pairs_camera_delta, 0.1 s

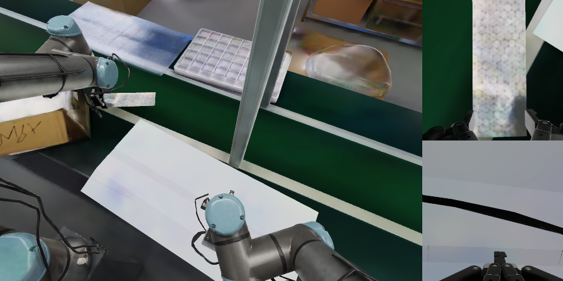R 33 231 726, 2 30 95, -90 -40 14, 0. L -410 -160 894, -1 50 87, 6 87 -50, 69. Camera 759, 1 -50 -87

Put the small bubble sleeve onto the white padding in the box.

R: position x=+0 y=+0 z=+0 | L: position x=-2 y=-58 z=-92 rotation rx=+0.1 ry=-4.0 rz=-7.0 grip=-40
